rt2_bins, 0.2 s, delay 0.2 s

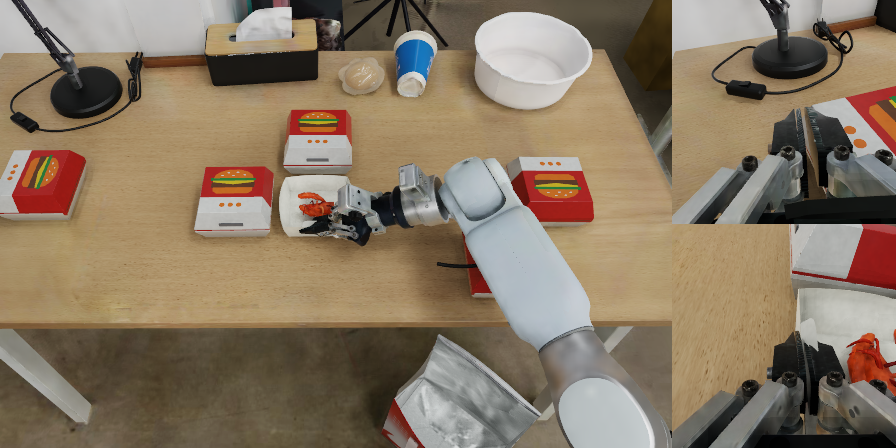R 662 9 26, 12 88 -47, 98 -3 19, 3. L 783 553 99, 91 -26 -31, -28 -96 0, 3. Camera 151 -33 761, 58 -1 -82, -3 -100 -1

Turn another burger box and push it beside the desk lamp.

0 127 129 143 132 128 128 185 128 127 113 132 137 129 247
